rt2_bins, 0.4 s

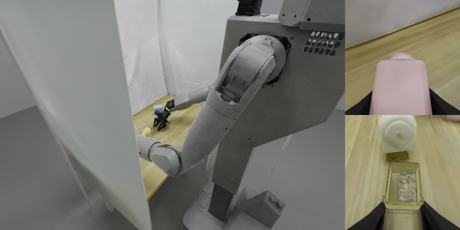R 583 17 22, 3 84 -54, 100 -3 0, 43. L 722 259 50, 72 -38 -58, -45 -89 1, 54. Base. Head 0 64. Camera -123 733 826, 50 -65 -57, -79 -61 0

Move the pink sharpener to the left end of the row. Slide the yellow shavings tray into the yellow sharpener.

0 128 128 128 128 128 128 164 129 127 125 128 128 128 133 128 128 128 128 128
